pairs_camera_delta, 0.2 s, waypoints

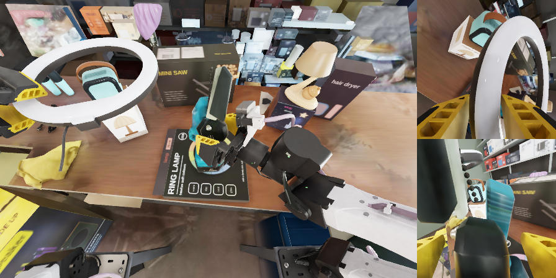R 10 -24 375, -81 -50 32, 57 -52 63, 94. L -309 -66 274, 16 -25 96, 56 -77 -29, 36. Camera 548, 1 -54 -84

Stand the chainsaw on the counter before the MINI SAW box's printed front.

R: position x=+0 y=+0 z=+0 grip=-42 | L: rotation rx=+0.1 ry=+0.0 rz=+0.0 grip=-36
